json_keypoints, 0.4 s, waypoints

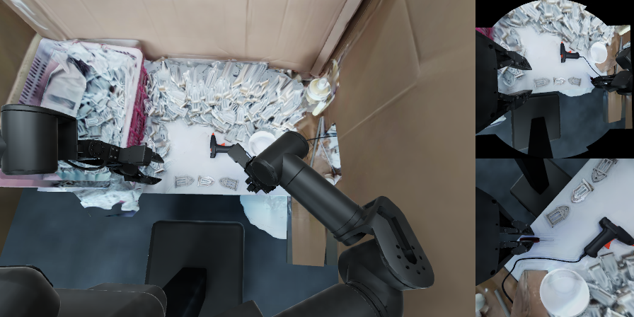R 311 -303 33, 1 0 -100, 72 -70 1, 16. L 320 39 132, 1 -37 -93, -100 -2 -1, 56. Camera 200 -234 802, 26 1 -97, 6 -100 0
{"right": {"points": [310.7, -302.4, 153.3, 298.4, -290.5, 33.2, 324.3, -315.6, 33.4]}, "left": {"points": [318.5, 83.4, 244.0, 281.6, 38.6, 132.3, 358.0, 39.9, 132.7]}}

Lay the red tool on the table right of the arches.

{"right": {"points": [310.1, -302.9, 139.6, 303.1, -296.3, 19.6, 317.4, -310.2, 19.6]}, "left": {"points": [318.5, 83.4, 244.0, 281.1, 38.6, 132.3, 358.5, 39.9, 132.7]}}
